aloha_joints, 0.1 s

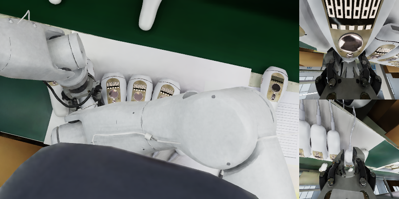R joints 15 -116 -40 -90 -94 -49 -1, 213 147 82, 11 8 -99, -49 87 1, 25. L joints -14 -58 55 -98 -94 36 -13, 290 195 48, -22 -13 -97, 52 -86 -1, 54. Camera 190 -10 974, 16 4 -99, 24 -97 0
[-0.253, -1.018, 0.958, -1.711, -1.643, 0.624, -0.218, 0.45, 0.259, -2.023, -0.690, -1.567, -1.642, -0.850, -0.014, 0.21]

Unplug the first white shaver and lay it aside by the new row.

[-0.253, -1.018, 0.958, -1.711, -1.643, 0.624, -0.218, 0.34, 0.244, -2.045, -0.701, -1.537, -1.644, -0.855, -0.026, 0.20]
